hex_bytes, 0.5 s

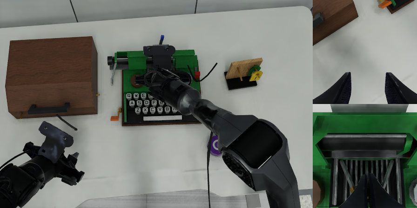R 15 873 431, -1 85 52, 100 -1 4, 0. L -215 806 192, 16 86 48, 88 9 -47, 36. Camera 946, 0 93 37, 100 0 0

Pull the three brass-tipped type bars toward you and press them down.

76D808896800800800FFF800800800800800800A29
